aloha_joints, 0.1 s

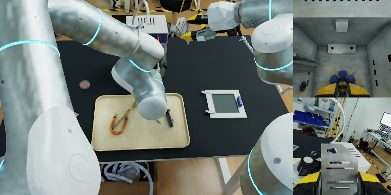R joints -95 78 -20 119 -24 71 -5, 814 -144 315, 43 79 -43, 90 -33 28, 61. L joints 144 25 -14 106 163 18 -38, 922 -8 150, 97 2 -25, -2 100 0, 15. Camera 76 26 857, 62 -3 -79, -4 -100 1
[2.514, 0.444, -0.246, 1.857, 2.843, 0.310, -0.668, 0.11, -1.663, 1.359, -0.344, 2.082, -0.416, 1.245, -0.087, 0.43]

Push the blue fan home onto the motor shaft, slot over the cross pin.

[2.492, 0.441, -0.232, 1.854, 2.849, 0.310, -0.658, 0.00, -1.663, 1.359, -0.344, 2.082, -0.416, 1.245, -0.087, 0.14]
